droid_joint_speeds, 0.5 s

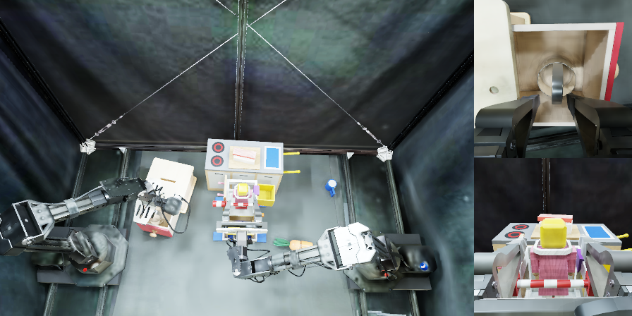R joints 8 30 2 -86 99 -57, 148 -18 242, 100 0 3, 0 -100 0, 61. L joints 36 -16 45 1 59 48, 147 287 98, 1 -1 -100, -97 23 -1, 29. Camera -214 14 1245, 44 -1 -90, 2 -100 2

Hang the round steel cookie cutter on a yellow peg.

[0.00, 0.00, -0.01, 0.00, 0.00, 0.00, 0.05, 0.00, 0.03, 0.02, 0.00, -0.05, 0.00, 0.63]
